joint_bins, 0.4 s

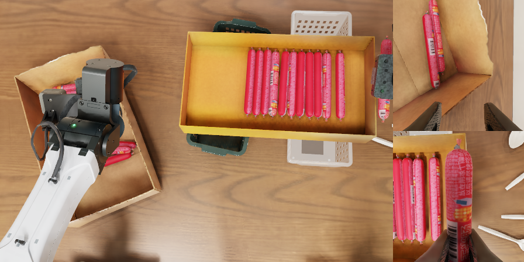R joints -3 97 89 -61 -4 0, 386 -271 216, 37 3 -93, -6 -100 -6, 16. L joints -10 87 58 -26 -29 -98, 385 271 166, 57 41 -71, 78 -1 62, 36. Camera 144 -3 875, 21 9 -97, 2 -100 -9

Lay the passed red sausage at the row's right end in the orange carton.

132 130 127 132 131 132 27 133 137 134 126 123 119 99
